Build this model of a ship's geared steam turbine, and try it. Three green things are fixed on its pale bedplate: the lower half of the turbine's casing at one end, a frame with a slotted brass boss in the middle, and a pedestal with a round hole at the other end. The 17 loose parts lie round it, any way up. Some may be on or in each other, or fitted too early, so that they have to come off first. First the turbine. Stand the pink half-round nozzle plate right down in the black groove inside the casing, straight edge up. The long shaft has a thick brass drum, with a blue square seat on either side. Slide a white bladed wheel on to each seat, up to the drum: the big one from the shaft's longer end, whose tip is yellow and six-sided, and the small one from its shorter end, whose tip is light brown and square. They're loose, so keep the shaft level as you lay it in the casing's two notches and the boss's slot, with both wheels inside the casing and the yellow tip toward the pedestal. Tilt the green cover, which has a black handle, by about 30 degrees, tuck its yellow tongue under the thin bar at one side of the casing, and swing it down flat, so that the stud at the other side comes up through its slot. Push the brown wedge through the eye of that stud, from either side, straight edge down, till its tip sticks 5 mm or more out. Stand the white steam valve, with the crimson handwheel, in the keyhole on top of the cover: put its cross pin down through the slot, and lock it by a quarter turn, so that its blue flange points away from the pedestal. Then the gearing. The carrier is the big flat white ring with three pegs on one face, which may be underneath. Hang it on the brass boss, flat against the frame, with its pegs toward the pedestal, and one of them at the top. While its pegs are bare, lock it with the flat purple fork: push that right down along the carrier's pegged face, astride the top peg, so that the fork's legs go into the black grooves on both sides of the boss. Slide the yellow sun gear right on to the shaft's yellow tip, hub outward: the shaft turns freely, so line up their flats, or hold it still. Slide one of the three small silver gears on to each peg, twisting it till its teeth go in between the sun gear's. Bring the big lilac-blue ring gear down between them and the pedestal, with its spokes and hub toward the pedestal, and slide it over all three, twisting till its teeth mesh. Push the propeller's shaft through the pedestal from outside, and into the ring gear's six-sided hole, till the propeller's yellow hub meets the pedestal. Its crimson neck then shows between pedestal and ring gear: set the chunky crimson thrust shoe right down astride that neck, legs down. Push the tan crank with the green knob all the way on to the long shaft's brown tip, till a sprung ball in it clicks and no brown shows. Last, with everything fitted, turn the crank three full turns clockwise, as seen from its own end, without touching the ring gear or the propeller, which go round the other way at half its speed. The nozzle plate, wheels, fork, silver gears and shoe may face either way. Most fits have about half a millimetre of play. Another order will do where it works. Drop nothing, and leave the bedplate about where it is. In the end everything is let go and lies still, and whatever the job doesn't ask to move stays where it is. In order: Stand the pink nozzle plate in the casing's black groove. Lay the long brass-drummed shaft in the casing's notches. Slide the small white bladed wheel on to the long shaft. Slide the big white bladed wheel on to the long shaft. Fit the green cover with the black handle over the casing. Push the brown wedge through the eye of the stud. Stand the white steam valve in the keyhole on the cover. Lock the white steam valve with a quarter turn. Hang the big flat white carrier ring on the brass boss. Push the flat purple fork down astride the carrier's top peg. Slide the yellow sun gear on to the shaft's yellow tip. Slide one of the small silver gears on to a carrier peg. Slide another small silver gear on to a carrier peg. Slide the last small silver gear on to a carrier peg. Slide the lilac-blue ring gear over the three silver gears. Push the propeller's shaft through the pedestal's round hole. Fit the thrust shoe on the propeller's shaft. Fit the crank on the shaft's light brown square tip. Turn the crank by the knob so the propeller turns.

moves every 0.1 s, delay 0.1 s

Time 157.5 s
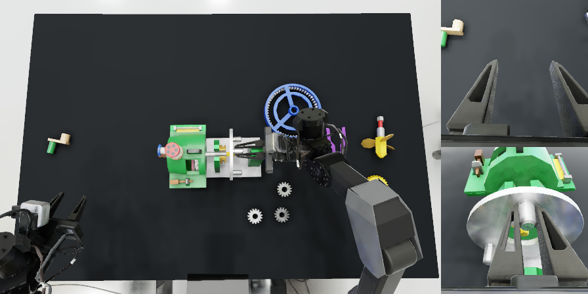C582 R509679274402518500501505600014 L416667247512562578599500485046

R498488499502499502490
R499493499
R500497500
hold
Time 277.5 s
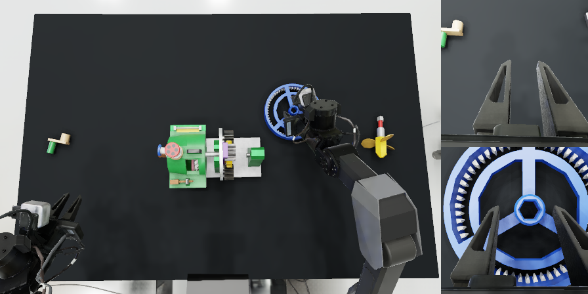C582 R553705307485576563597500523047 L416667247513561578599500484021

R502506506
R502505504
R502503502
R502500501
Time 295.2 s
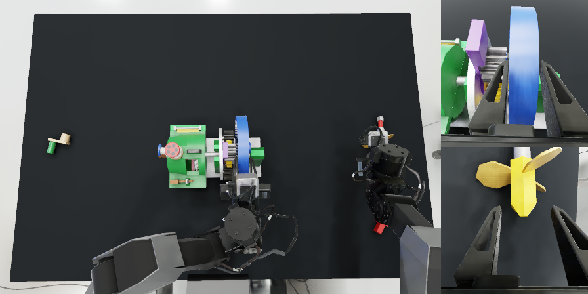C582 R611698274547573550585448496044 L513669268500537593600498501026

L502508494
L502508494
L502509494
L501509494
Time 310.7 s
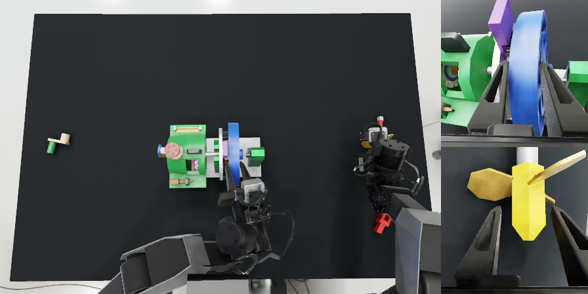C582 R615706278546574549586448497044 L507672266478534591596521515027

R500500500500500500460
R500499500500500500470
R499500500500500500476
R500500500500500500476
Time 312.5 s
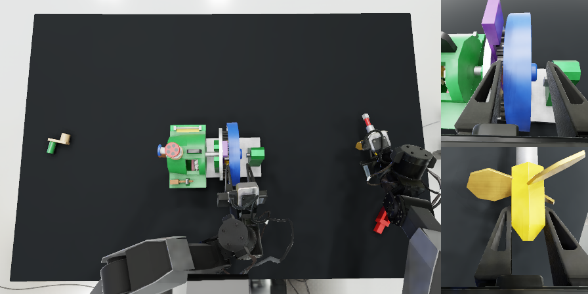C582 R608697278522578559586457525026 L509671265491535593599509506039

R486492499502487503490 L497464520501502497500
R487494499501489503490 L500468524501500498500
R487494500501488503490 L492476528502500500500
R486493501502488503490 L483480532502501502500
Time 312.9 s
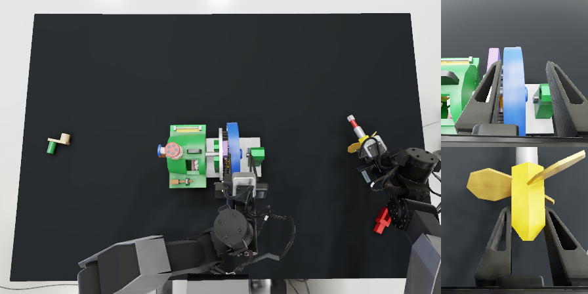C582 R600695277502578563581462544026 L510658271501535594600501498039

R486492501503488503490 L477481535502500503500
R491493501502493501490 L482486523
R492495500501493501490 L478491520501499501500
R487495501501489503490 L473495521500502503500
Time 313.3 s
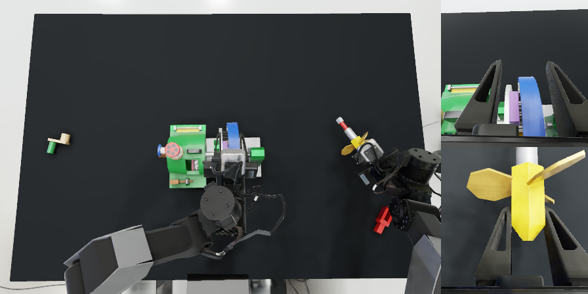C582 R596694277491577563576465554026 L505653280501533594600504497039

R484495501502487504490 L465495526500501504500
R484495501502488503490 L459493524501500503500
R483497500501488503490 L458495519500500503500
R481496501501487504490 L457498516500500504500
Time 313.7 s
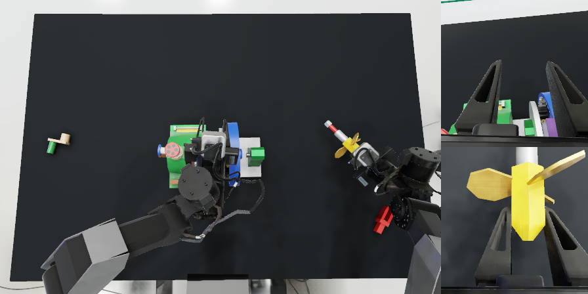C582 R589693276476576561567467567026 L494652288505533594599509492039

R488497501501492503490 L470497511
R488498501500492502490 L469498507499499502500
R484497500501488503490 L466501505498501503500
R481497501501487504490 L456501506498501504500
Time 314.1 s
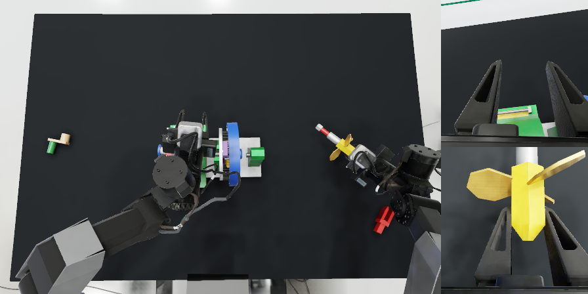C582 R586693276468575558560469574026 L485652292505534594599511490039

R488498501501492502490 L468497505
R487498501501492503490 L468497501499499501500
R484497500501489504490 L465501497498501501500
R481497500500487504490 L456504496497500503500
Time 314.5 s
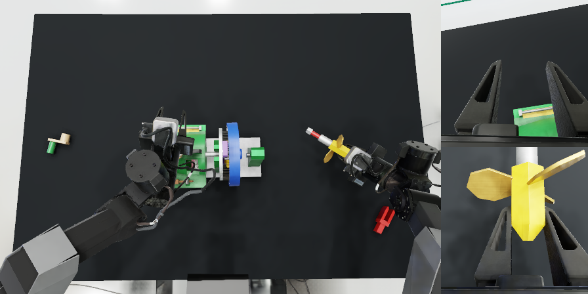C582 R580692276456573552549471582026 L472653293507537593598515487039

R488498500500492502490 L467498498
R487498501501491503490 L469498494499499501500
R484498500501488503490 L467502490498500501500
R481498500501487504490 L458504487497500502500
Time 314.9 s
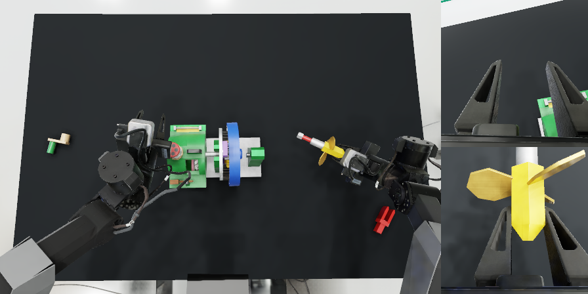C582 R575692275446571546538472588026 L461654291508540591597516484039

R487498500500492503490 L470499492
R487498500500492503490 L470499489498498501500
R484498499501489504490 L469503484497499500500
R480498499501487504490 L462505480496499501500
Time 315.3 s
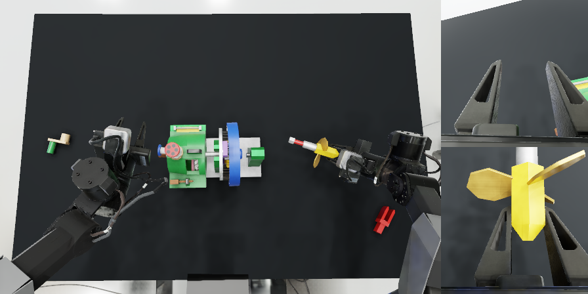C582 R570692275438569538527473592026 L450656287509543590597517482039

R487499500500492503490 L473499487
R487498500500491503490 L474500485498498500500
R485498499500489503490 L474503479496500499500
R481498499500487505490 L466506473495499500500
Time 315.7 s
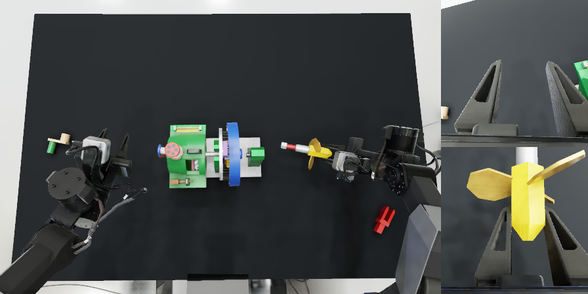C582 R565691275431566530515473595026 L441658281510547587597516480039

R486499500500492504490 L475499483
R489500500500494503490 L477501481498497500500
R489499499500492502490 L478504475497498499500
R486498499500491503490 L473508469495498499500
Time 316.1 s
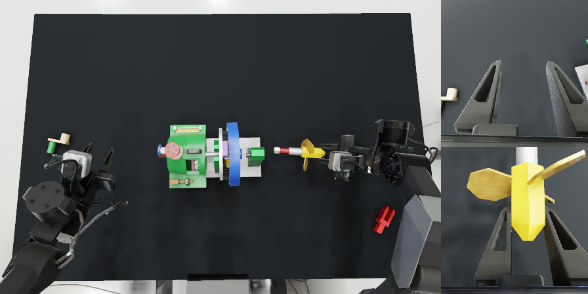C582 R561691274426564521505473596026 L433660273511552585597514479039

R490498500500494503490 L480501480498498499500
R492499500 L481502479498497499500
R493498500 L482505472497497498500
R492498500 L479508467496496498500
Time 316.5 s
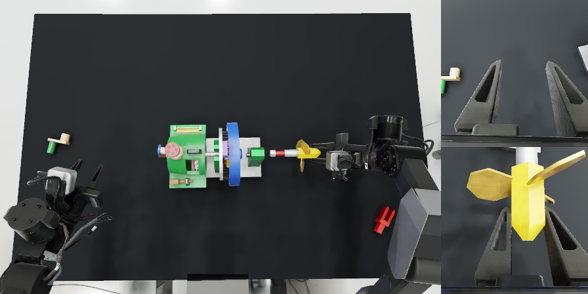C582 R558692274423562516499474597026 L427661265512555583597511479039

R494498500 L484503477498497499500
R496497499 L486503481498497499500
R497497499 L489504483498498498500
R497497499 L489505482498497499500
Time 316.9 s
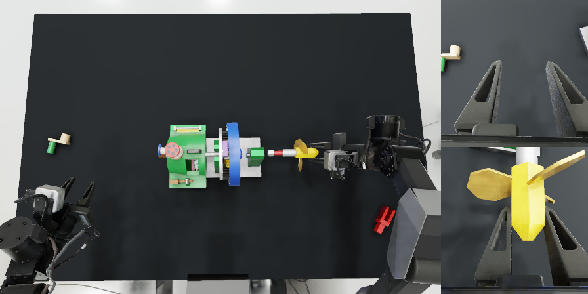C582 R557691275423562516499473596026 L422664255513559580598505480039

R497497499 L490503485499497499500
R497497499 L493502488
R498498500 L493502491499497500500
L496502494
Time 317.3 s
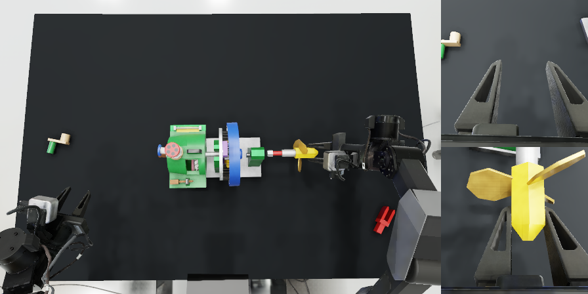C582 R556691274423562516499473596026 L419666250513560579598503481039

L495502495499499499500
L494503495498499498500
L490504495498497499500
L491504496498497499500
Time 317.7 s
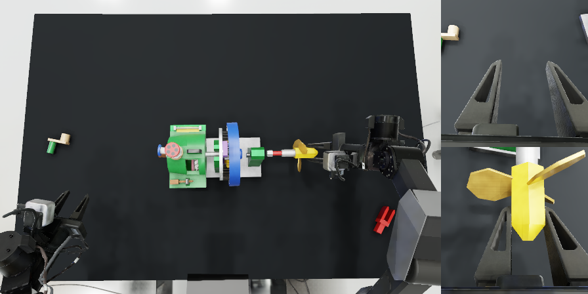C582 R556691274423562516498473596026 L418666248514561578598500482039

L493503498
L496502499
L498501499
L498501499
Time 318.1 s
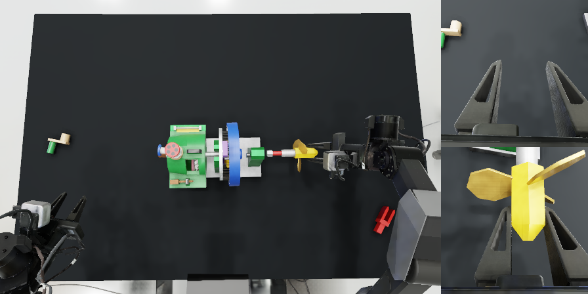C582 R556691274423561516498473596026 L417667247513561578599499484039

hold
hold
hold
hold
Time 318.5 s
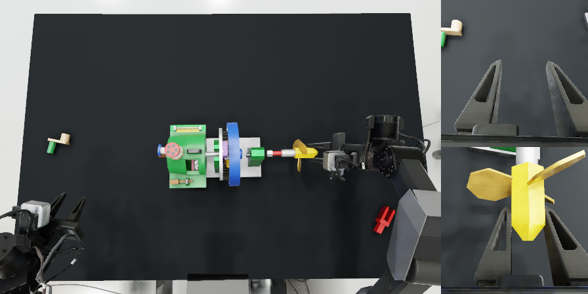C582 R556691274423561516498473596026 L416667247513561578599499484039

R499500499500501499490
hold
R498499499
R498500500
R497500500
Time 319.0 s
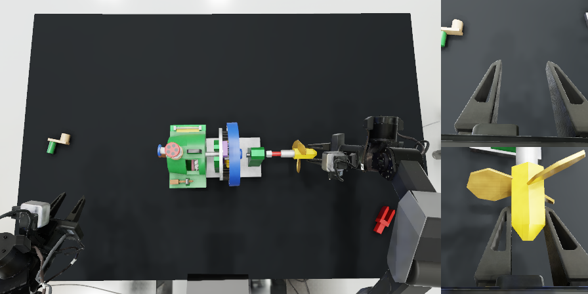C582 R556691274423562516499474596026 L416667247513562578599499485039

R496500500
R496500500
R497500500
R497500500
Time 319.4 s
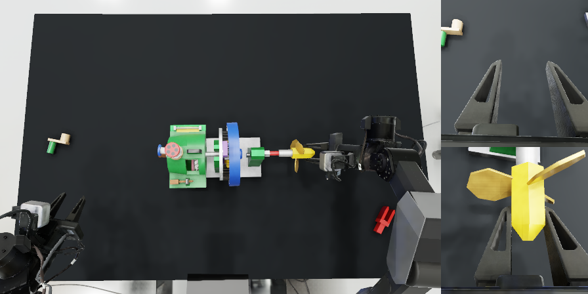C582 R554691274423562516499473596026 L416667247513562578599499484039

R497500500
R497500500
R497500500
R495500500
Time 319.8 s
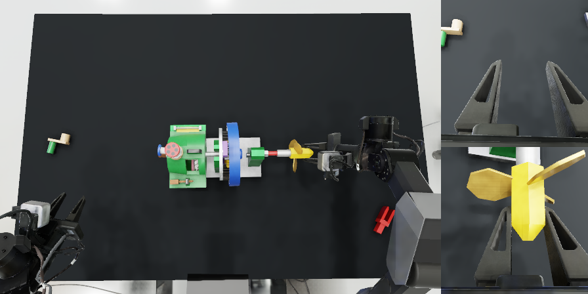C582 R553691274423562516499473596026 L416667247513562578599499484039

R493499500
R493499500
R493499500
R492500500
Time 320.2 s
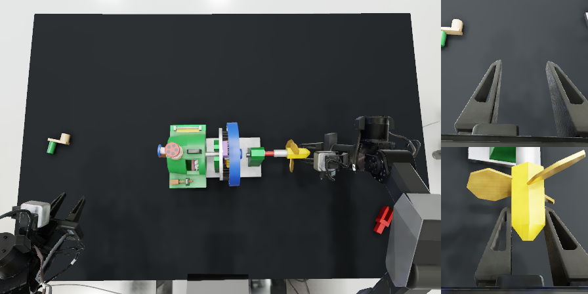C582 R551691274423562516499473596026 L416667247513562578599499484039

R493500500
R493499500
R493499500
R493499500
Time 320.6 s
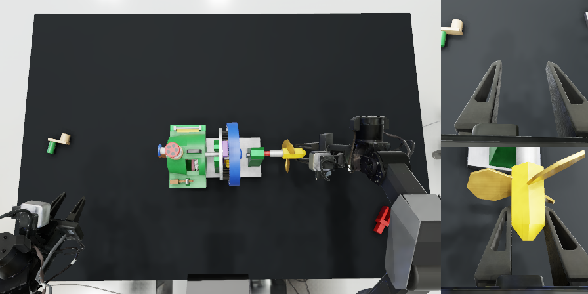C582 R548691274423562516499473596026 L416667247513562578599499484039

R493499500
R493500500
R493499500
R493499500
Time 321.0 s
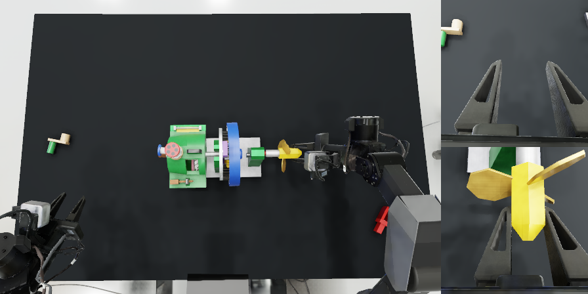C582 R546691274423562516499473596026 L416667247513562578599499484039

R492500500
R493500500
R493499500
R493499500
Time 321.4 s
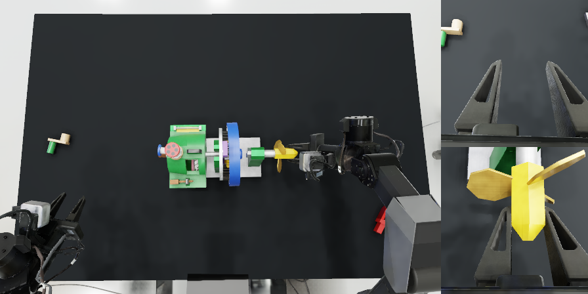C582 R543691274423562516499474596026 L416667247513562578599499484039

R493499500
R493499500
R492499500
R493500500
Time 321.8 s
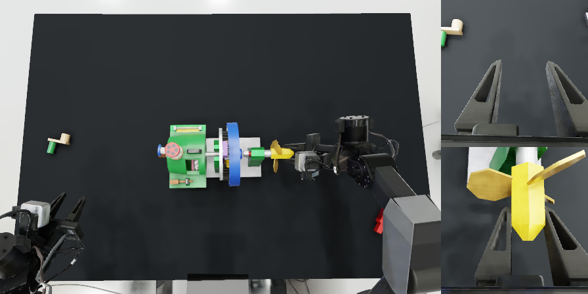C582 R540691274423562516499474596026 L416667247513562578599499484039

R493499500
R492499500
R492499500
R492500499
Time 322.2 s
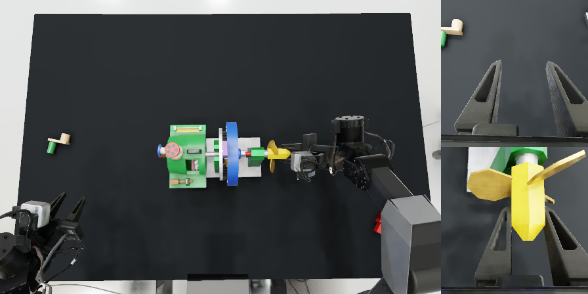C582 R538691274424563516499474596026 L416667247513562578599499484039

R492501499
R492501499
R493501499
R493500499
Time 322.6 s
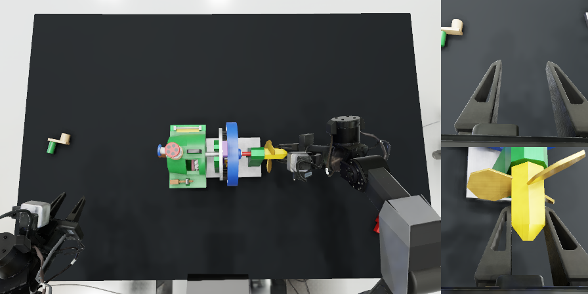C582 R536691274424562517499473596026 L416667247513562578599499484039

R492500500
R492500500
R493500499
R493499499
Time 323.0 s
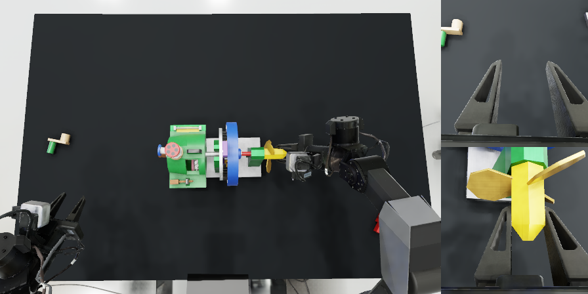C582 R536691274424563517500474596026 L416667247513562578599499484039

R492499499
R493499500
R493499500
R493499499
R493499500
R499499500500500500522
R505500501501501498522
R505500501501501498519
R505502501
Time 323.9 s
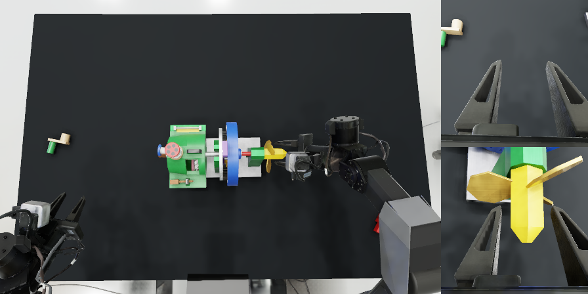C582 R536691274424563517500473596045 L416667247513562578599499484039

R511494498
R518488496
R527482495499505500500
R530480494498508500500
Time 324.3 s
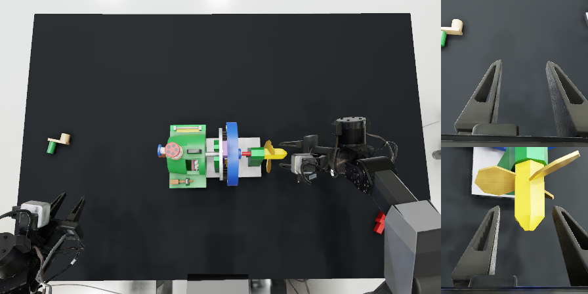C582 R539687273424563517499473596047 L416667247513562578599499484039

R529488492497514499500
R525496490496519499500
R523501486496520499500
R523501483497520499500
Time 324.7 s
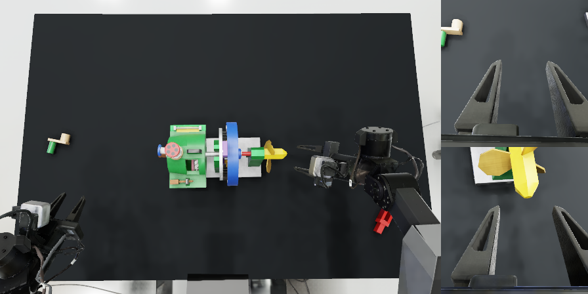C582 R548683270427563526515478596047 L416667247513562578599499484039

R524502482497520500500
R525503481497519500500
R526505480496520499500
R526506479496520499500
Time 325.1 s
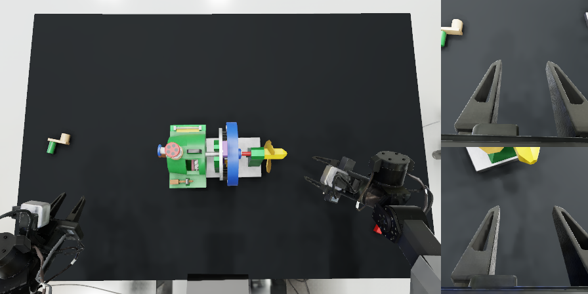C582 R557684263436564542542484589047 L416667247513562578599499484039

R525506478496520500500
R526507478496520500500
R526507478496520500500
R527507479496520499500
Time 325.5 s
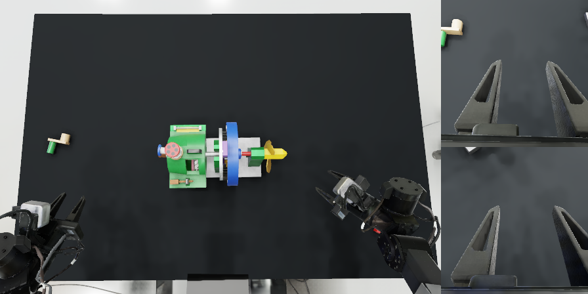C582 R565686255447566553564490576047 L416667247513562578599499484039

R527508478496520499500
R526508478497521500500
R526508477496521500500
R526508477496520499500
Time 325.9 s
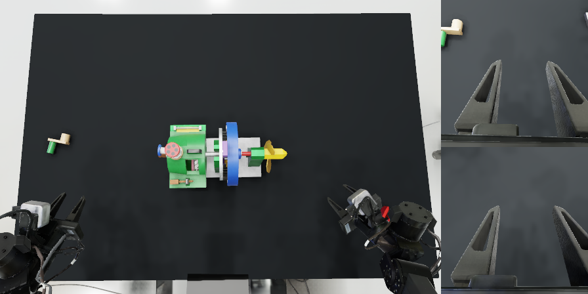C582 R574688249460569561580494559047 L416667247513562578599499484039

R527509478496520499500
R526509478496521500500
R527510478496521500500
R526509478496520499500
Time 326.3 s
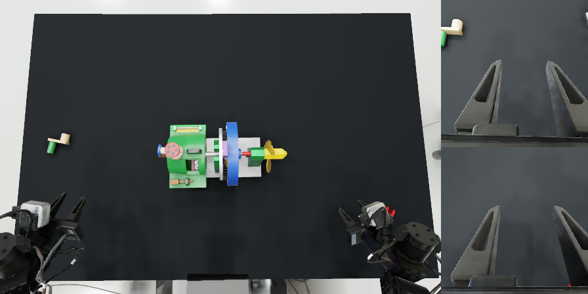C582 R584692239477573565594499534047 L416667247513562578599499484039

R526510477495521500500
R525511477495521500500
R525512477495521500500
R524511478495521500500
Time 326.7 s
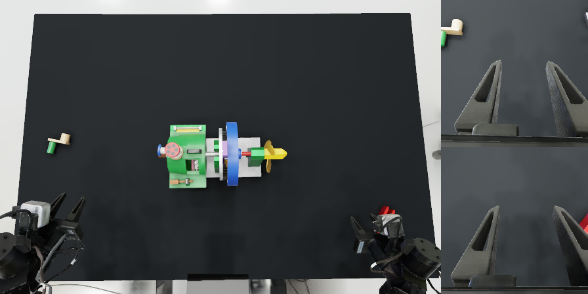C582 R593695232494576565600501509047 L416667247513562578599499484039

R524511479495522500500
R524512480495521500500
R522512481495520501500
R520511483495519501500
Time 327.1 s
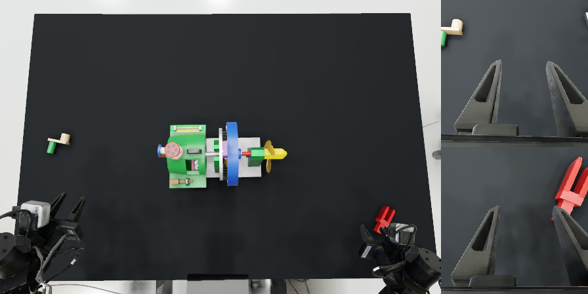C582 R600698226508579561599502485047 L416667247513562578599499484039

R514509487496514500500
R511509490496512500500
R510509492497512500500
R508509493497511501500
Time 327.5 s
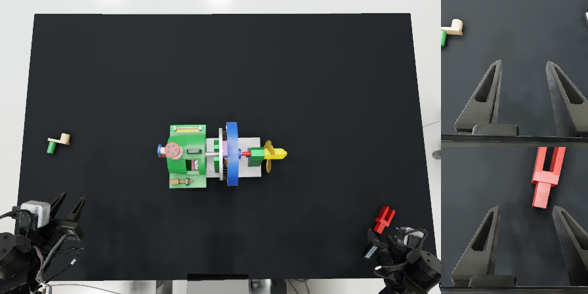C582 R606702221520582553593501463047 L416667247513562578599499484039

R505507494497508501500
R504507496498506501500
R504508498498506500500
R504509498497506500500
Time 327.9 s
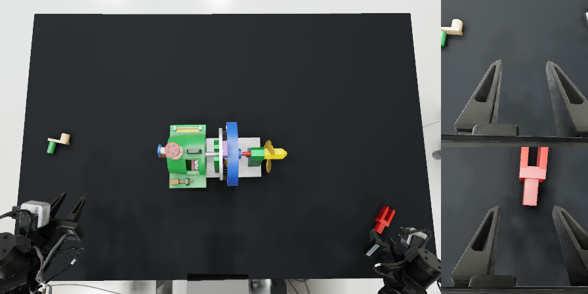C582 R609704220525583549589501454047 L416667247513562578599499484039

R503510499498506501500
R503507499498505501500
R501505498
R501502498
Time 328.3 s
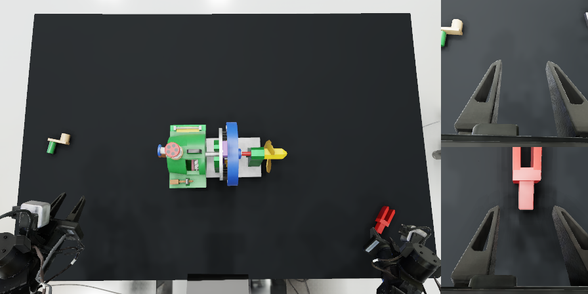C582 R610706220527584546586501449047 L416667247513562578599499484039

R501502498
R501502498
R501502498
hold
